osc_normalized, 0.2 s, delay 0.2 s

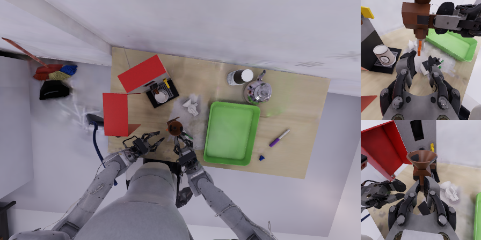R 241 -78 221, 84 53 -15, 50 -84 -21, 8. L 214 0 170, 59 -77 -22, -77 -63 12, 24. Camera 435 -65 912, -18 -3 -98, 11 -99 1

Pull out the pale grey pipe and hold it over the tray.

[0.000, 0.000, -0.002, 0.000, 0.000, 0.000, 1.00, 0.035, -0.026, -0.021, 0.013, 0.002, -0.050, 0.61]
